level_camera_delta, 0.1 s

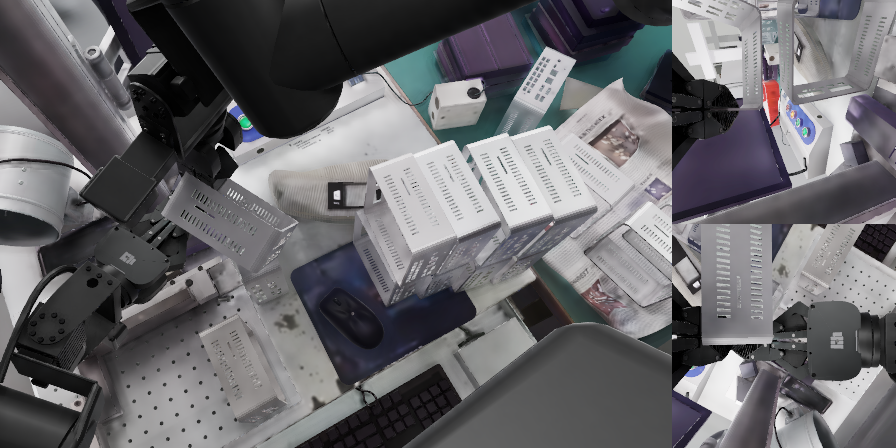R -170 557 286, -19 98 6, -84 -19 50, 3. L -179 592 282, 42 34 84, -85 -19 50, 3. Camera 811, 0 93 38, 100 0 0

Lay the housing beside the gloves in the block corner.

R499500500500499500531 L500500501500500500497
